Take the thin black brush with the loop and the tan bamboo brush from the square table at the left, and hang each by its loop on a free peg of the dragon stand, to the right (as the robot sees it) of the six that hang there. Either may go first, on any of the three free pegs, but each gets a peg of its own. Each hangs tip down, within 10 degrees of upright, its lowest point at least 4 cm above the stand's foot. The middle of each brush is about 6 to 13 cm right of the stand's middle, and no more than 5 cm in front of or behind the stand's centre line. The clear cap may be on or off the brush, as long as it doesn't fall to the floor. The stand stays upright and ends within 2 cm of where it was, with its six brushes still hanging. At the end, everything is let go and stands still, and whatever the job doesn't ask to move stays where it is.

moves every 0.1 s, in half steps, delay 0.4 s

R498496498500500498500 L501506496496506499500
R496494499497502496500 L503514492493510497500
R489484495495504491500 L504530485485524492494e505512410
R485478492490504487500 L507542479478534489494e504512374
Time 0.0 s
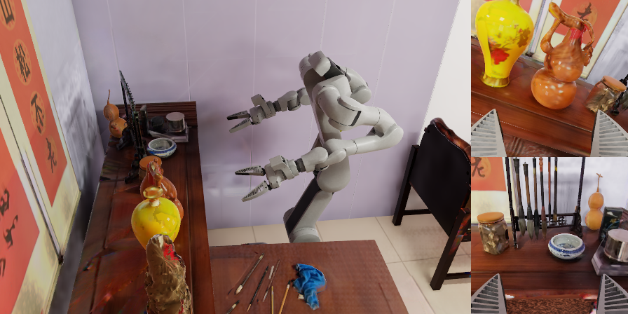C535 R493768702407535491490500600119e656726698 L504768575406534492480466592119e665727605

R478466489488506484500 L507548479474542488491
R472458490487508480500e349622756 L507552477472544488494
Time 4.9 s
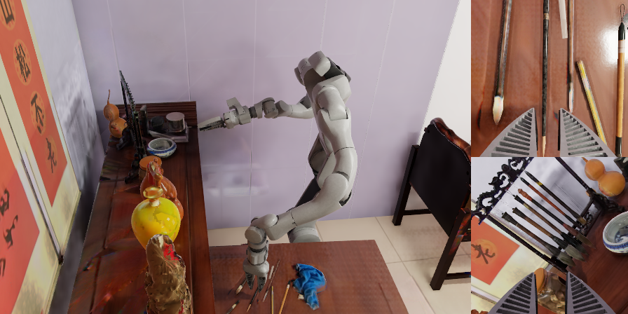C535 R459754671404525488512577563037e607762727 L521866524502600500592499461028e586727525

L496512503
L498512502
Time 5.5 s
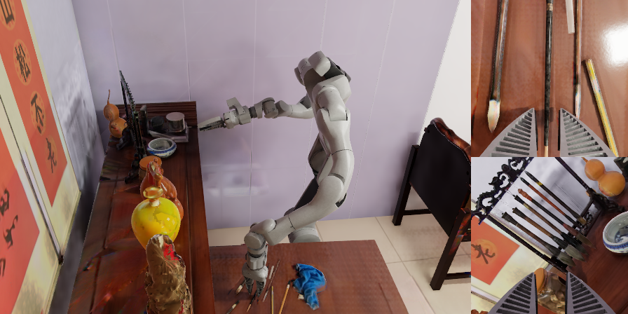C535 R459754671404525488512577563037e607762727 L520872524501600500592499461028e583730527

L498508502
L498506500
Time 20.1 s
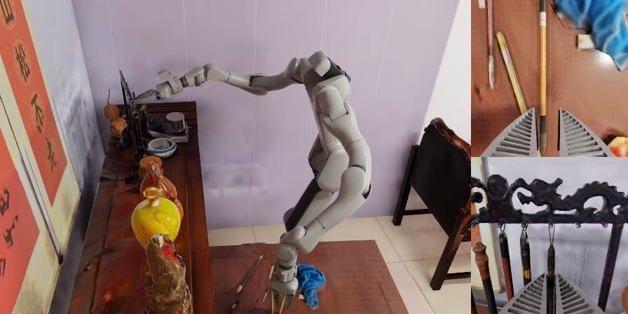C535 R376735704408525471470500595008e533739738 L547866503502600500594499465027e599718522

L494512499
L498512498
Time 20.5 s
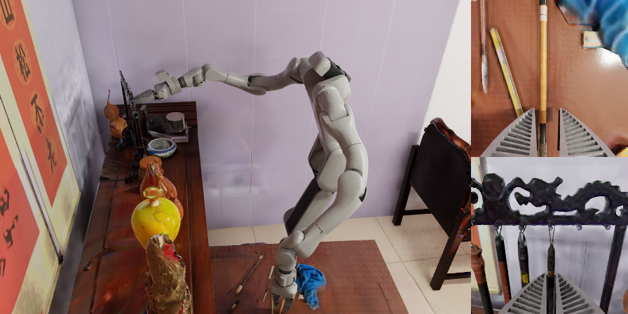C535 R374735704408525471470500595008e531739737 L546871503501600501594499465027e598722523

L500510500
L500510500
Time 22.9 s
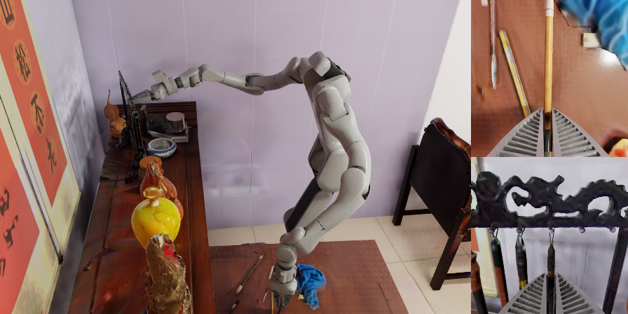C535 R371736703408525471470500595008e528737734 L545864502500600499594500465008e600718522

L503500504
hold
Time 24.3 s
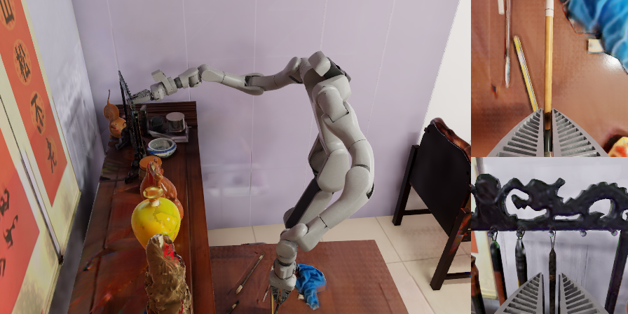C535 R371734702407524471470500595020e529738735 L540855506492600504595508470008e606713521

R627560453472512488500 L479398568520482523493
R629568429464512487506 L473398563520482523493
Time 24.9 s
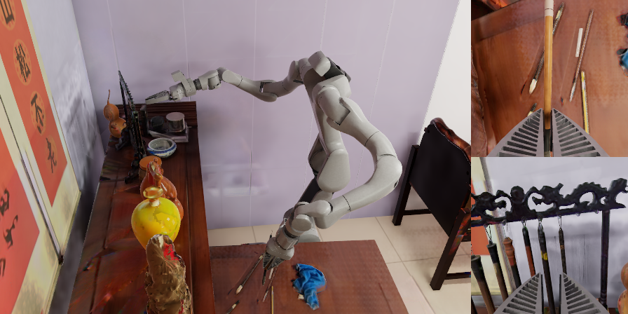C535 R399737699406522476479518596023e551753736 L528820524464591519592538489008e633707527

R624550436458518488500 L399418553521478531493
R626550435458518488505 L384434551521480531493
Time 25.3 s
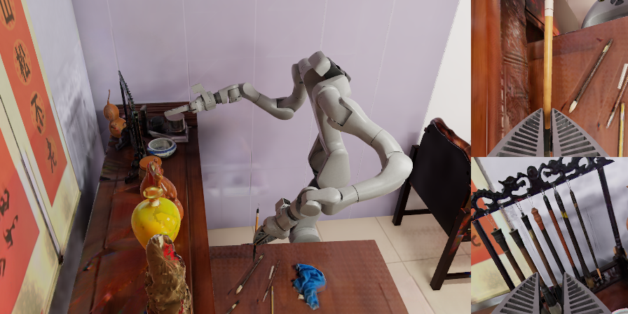C535 R423746685404522480492545589028e575767718 L515801536444579525582557507008e642711533

R610546452464518489500 L365456542516482530493
R581536470473514492500 L368456549516482530493
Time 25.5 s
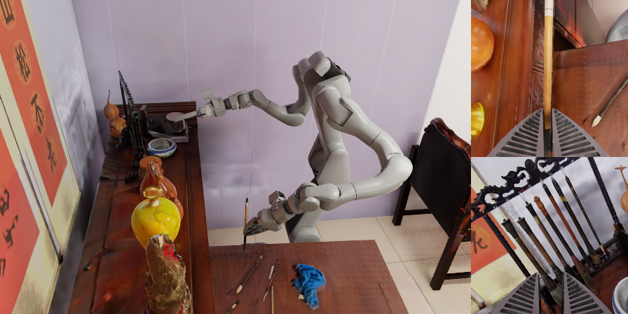C535 R435750677404522482498557582030e589768710 L504795542434571527575564517008e642715534

R555526486483510492500e572464467 L371456561516482530493
R528516496491506495500 L386460577514482530493
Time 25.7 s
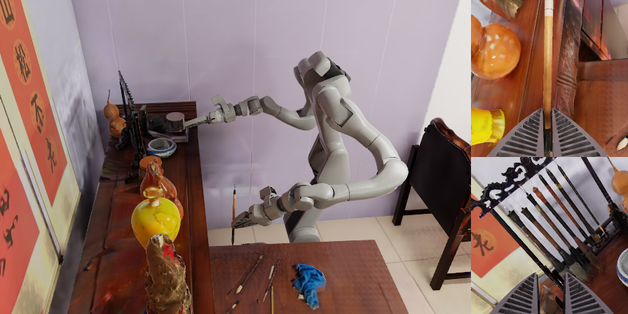C535 R447754670404522485504567574033e604766703 L492791547426562527567569526008e639721534

R510508501 L400462589514482528493
R503504504 L423466608514486524493
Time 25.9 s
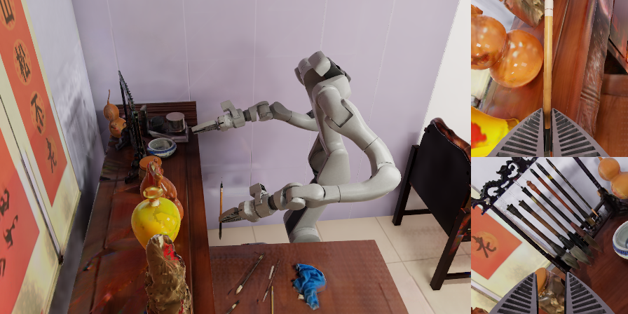C535 R455757666404523487509575566035e615763698 L480788553419552526559573534008e633728535

R502504502 L438470616513486520493
R502506502 L457478621511488519493
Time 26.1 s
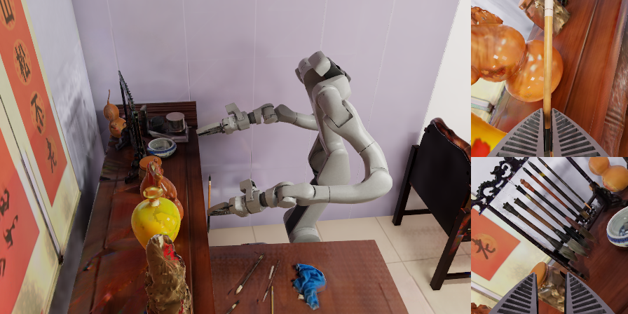C535 R458758665404524488511577563035e620761696 L469786561413543524549577541008e628735537

R502506502 L467480622509488517493
R502504502 L472484625510490515493
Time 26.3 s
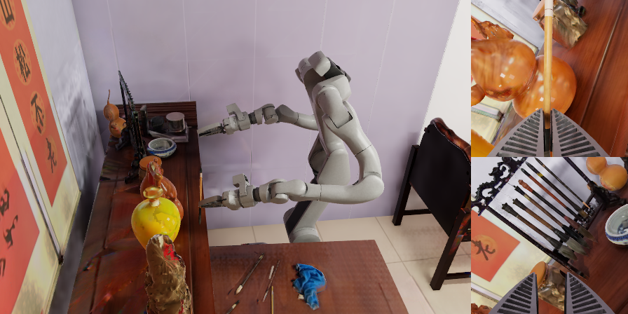C535 R458758665404524488511577563035e621760695 L461784573409535521541578547008e623743541

L472484625510490515493e452558576
L473490621508490515493e449552584
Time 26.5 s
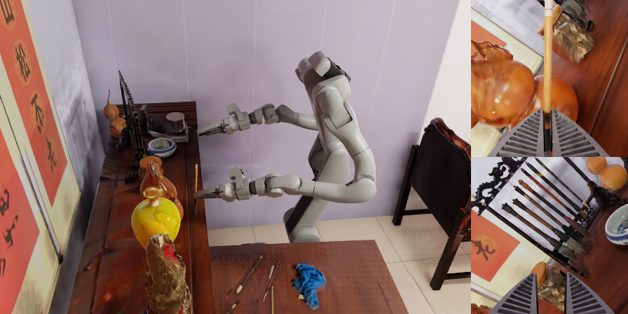C535 R458758665404524488512577563035e621760695 L457783587406529519535578552008e619750547

L471492623508490515493
L473494619510490513493
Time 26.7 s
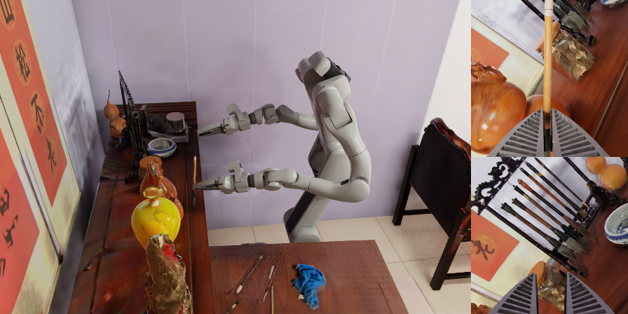C535 R459759665404524488512577563035e621760695 L455782601404523518529578555008e615756554

L474496615508490511493
L481496579505492507493
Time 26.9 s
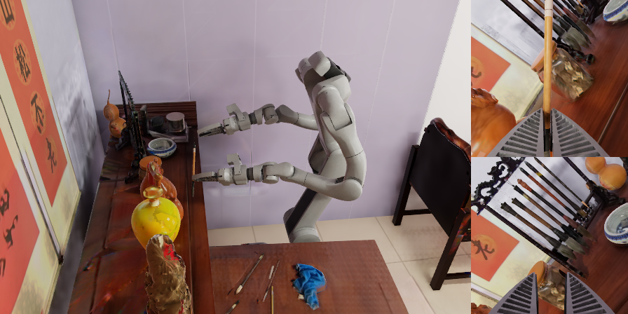C535 R459759665404524488512577563035e621760695 L454782615403518515524578558008e611762563

L485496551505496505493
L491496520
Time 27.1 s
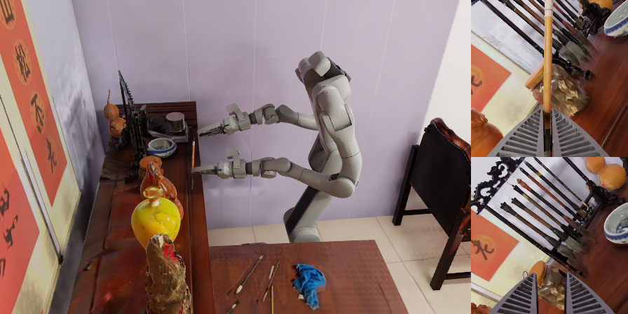C535 R459759666404525488512577563035e621760695 L452782628402513513518577561008e606766572

L495498509
L496496503
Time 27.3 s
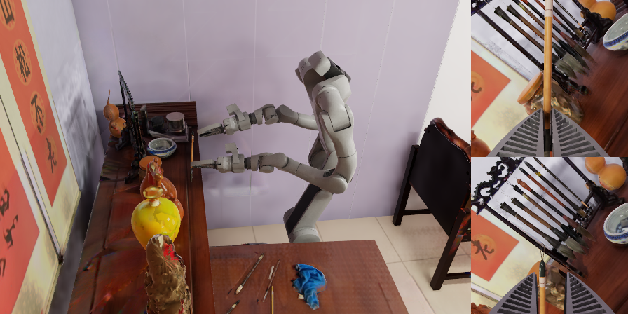C535 R459759666404525488512577563035e621760695 L450782637401510511515576563008e603768579

L498498502
hold
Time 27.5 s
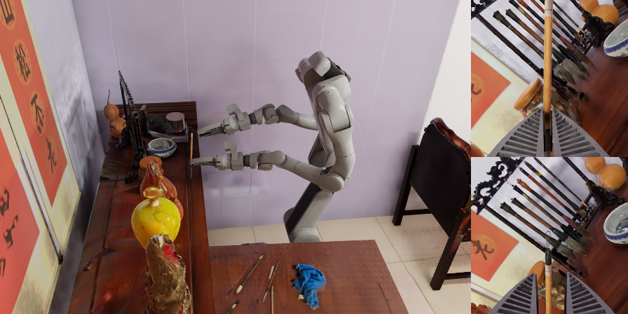C535 R459759666404525488512577563035e621760695 L449782640401509510513576564008e602769582

hold
hold
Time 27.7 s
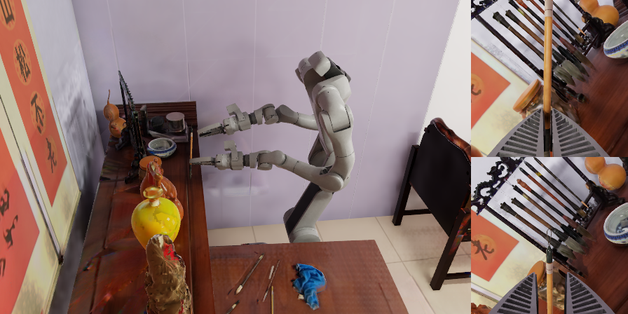C535 R459759666404525488512577563035e621760695 L449781640401509510513576564008e601769583

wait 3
R490502497
R479506495
R460508492502500502494
R446510490502500502494
R452506491502500502494
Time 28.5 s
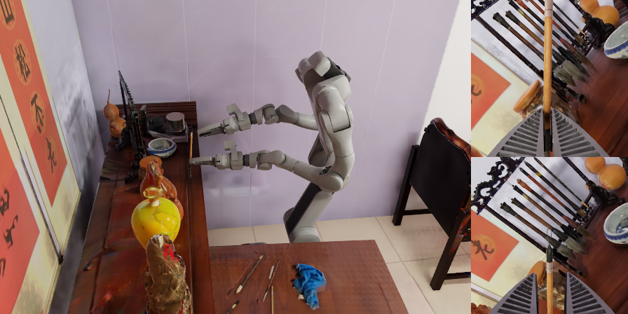C535 R458759666404525489512577563035e620760695 L449781640401509510513576564008e601769583

R463502493
R479502497500498500473
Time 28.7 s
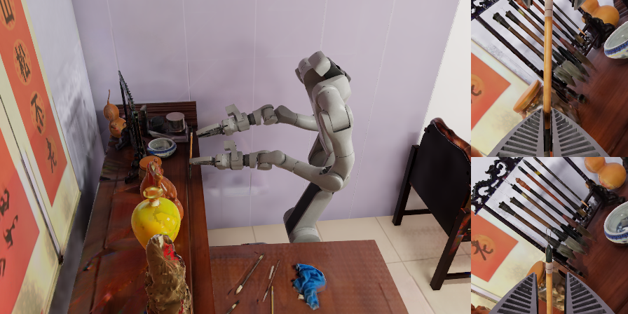C535 R455760665404525489512577563032e617761694 L449781640401509510513576564008e601769583

R492500497500498500474
R497500496500500500493
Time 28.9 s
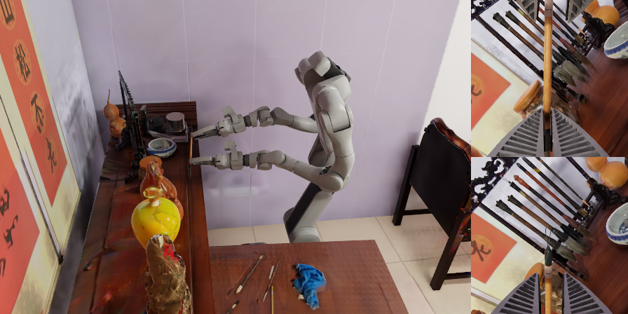C535 R451761664404524489512576563027e613763692 L449781640401509510513576564008e601769583

R498498498500500502493
R498498498502500502493
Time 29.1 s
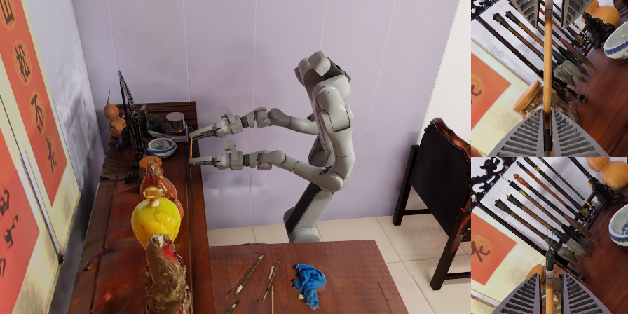C535 R448762664404524489512577563008e611764692 L449781640401509510513576564008e601769583

hold
hold
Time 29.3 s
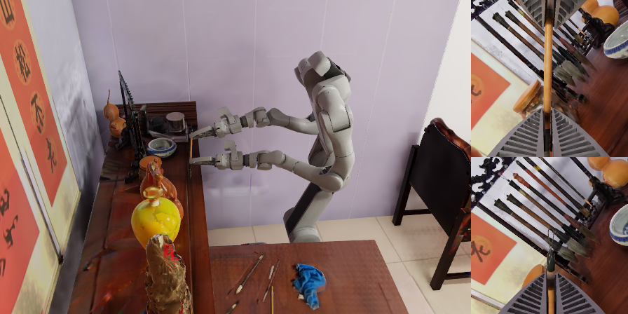C535 R448762664404525489512577563008e610764692 L449781640401509510513576564008e601769583

hold
hold
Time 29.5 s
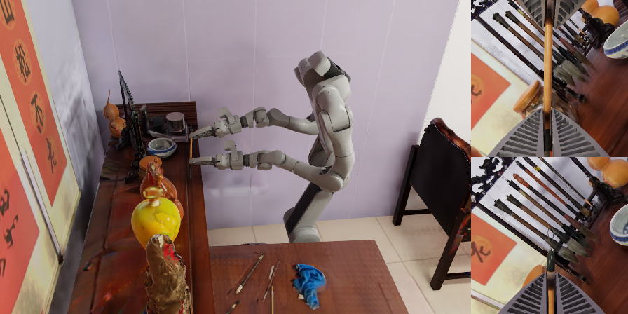C535 R448762664404524489512577563008e610764691 L449781640401509510513576564008e601769583

L500500500500500500523
L500500500500500500523
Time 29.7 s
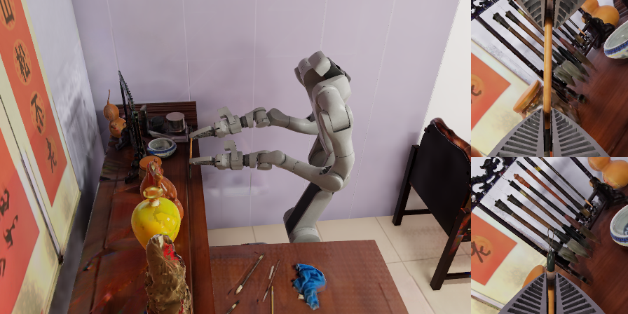C535 R448762664404524489512576563008e610764692 L449781640401509510513576564008e601769583

L500500500500500500519
hold
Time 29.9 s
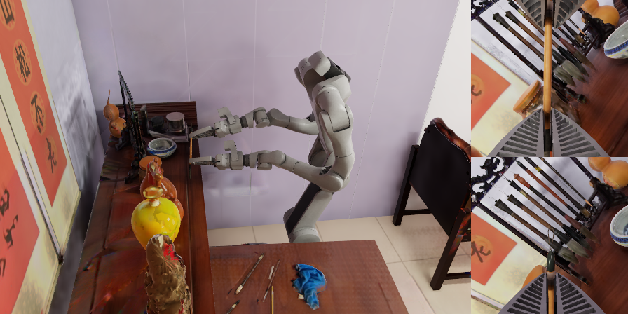C535 R448762664404524489512576564008e610764692 L449781640401509510513576564008e601769583

hold
hold
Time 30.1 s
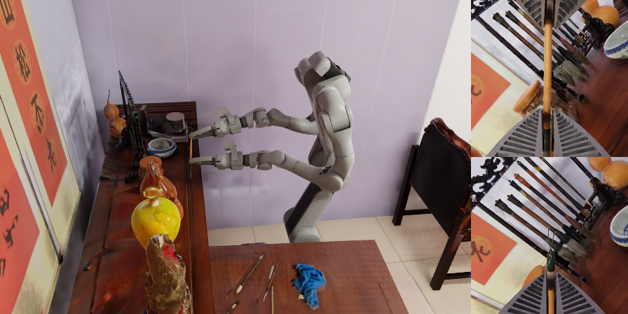C535 R448762664404524489512576564008e610764692 L449781640401509510513576564026e601769583

hold
R486496498 L512498500
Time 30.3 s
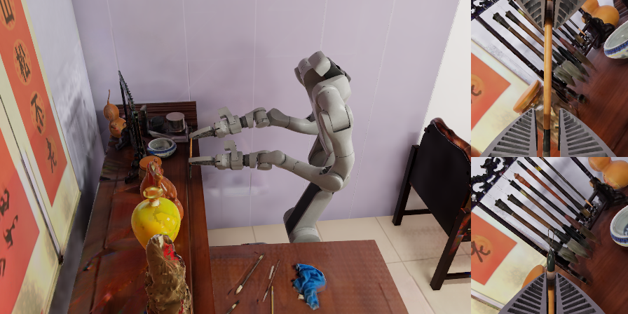C535 R448762664404524489512576564008e610764692 L449781640401509510513576564029e601769583

R471492496 L524498499
R450470519511494505493 L551500491500500500506
R438450547521490507493 L574502481500500498506
R435428568532486512493 L573504461500500498505
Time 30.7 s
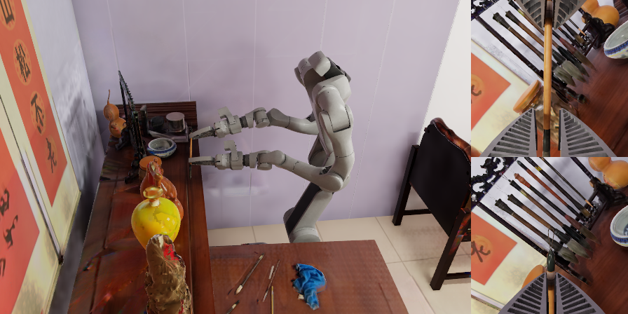C535 R447762664403524489512576564008e609764691 L449781640401508510513576564030e602769582

R436418576538482515493 L560508441
R439414580541482516493 L541510448
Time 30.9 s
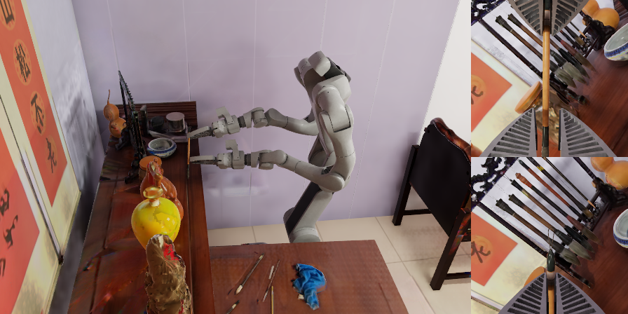C535 R443760665404524489511574566008e604766692 L453780639401508510512576564032e605768581

R439414580543482516493 L528508470
R435426584542480514493 L514506486
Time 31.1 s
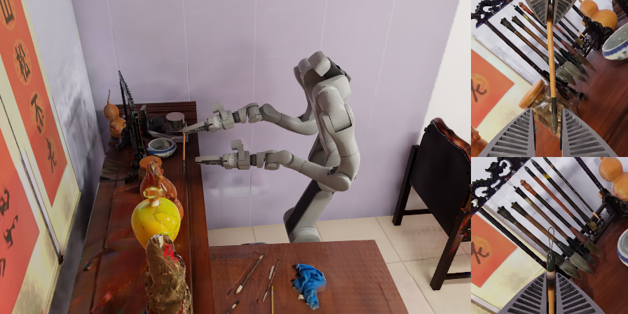C535 R436754672403522487506567574008e594768698 L460779636401508510512576564035e612766578

R430436587542480512493 L507506495
R420456590542482508493e405448601 L504504497
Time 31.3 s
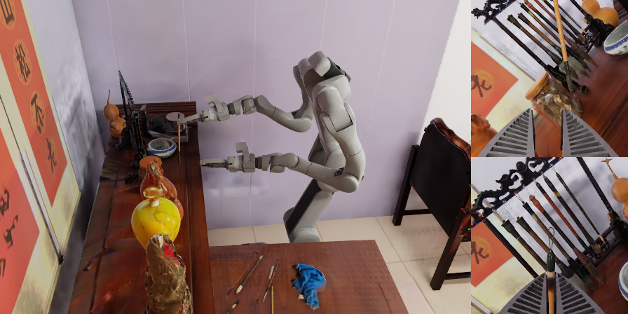C535 R430746681403519484497556583008e584769707 L464779630401508510512576564036e616765574

R412468591541484504493e409436596 L502504498
R405482599538486501493 L502504498
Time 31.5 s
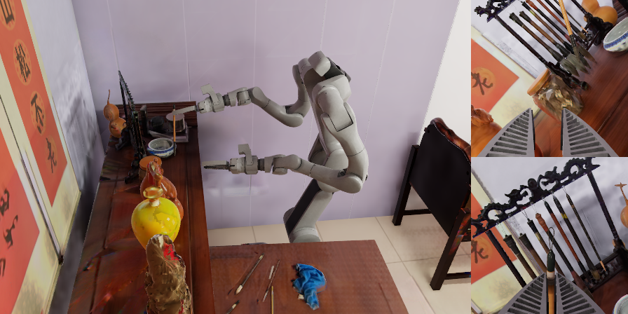C535 R424738689403516480489543590008e574767718 L466780629401508510513576564036e618764572

R403486601538488499493 L502504498
R402494575530490500493 L502504498
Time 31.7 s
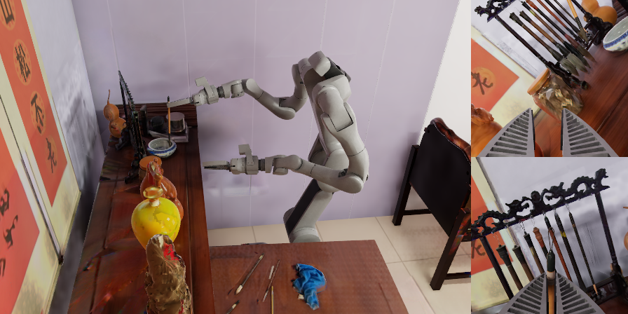C535 R416734697404516476481529594008e565762728 L466780629401508510513576564036e618763572

R401486555523494503493
R427484525510498503493
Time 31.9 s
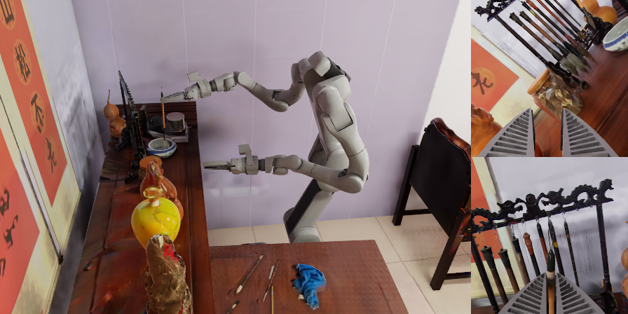C535 R407733706406520473476516596008e557755737 L466780629401508510513576564036e619763572

R451476507
R477486493
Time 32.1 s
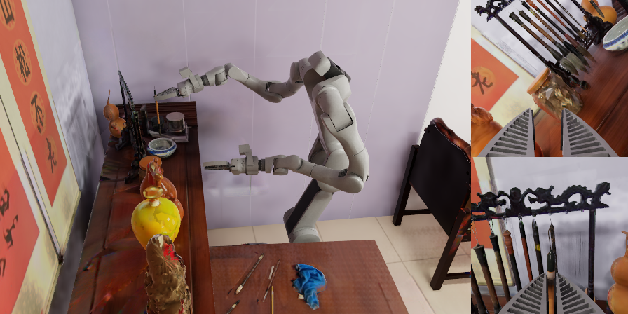C535 R397735714407524471472505596008e549748743 L466780629401508510513576564036e619763572

R491492495
R497496496
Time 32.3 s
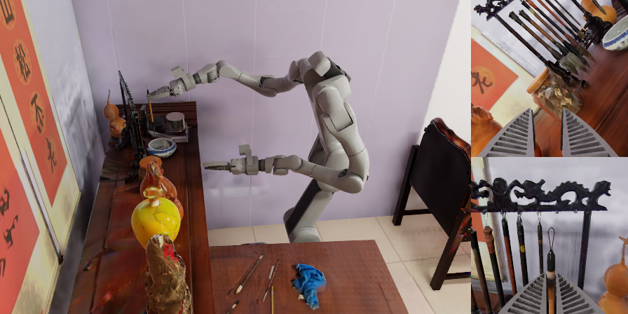C535 R389735717408526472471500596008e544743744 L466780629401508510513576564036e619763572

hold
R499498496
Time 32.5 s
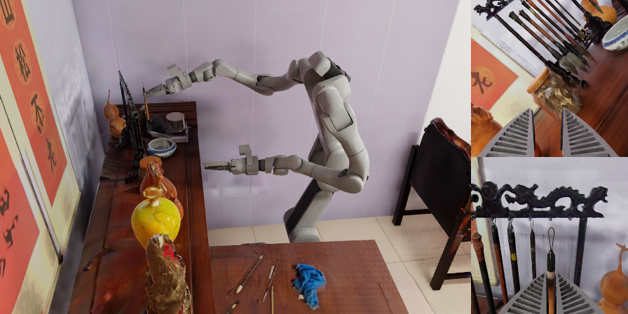C535 R386733716407525472471500596008e541742744 L466780628401508510513576564036e619763572

hold
hold
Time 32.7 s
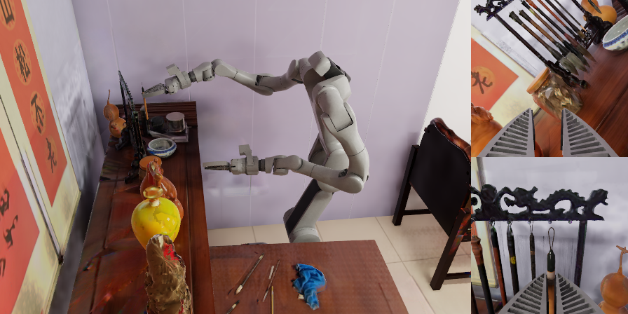C535 R386733716407525472471500596008e541742743 L466780628401508510513576564036e619763572

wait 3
R487500496
R473500492
R460494490
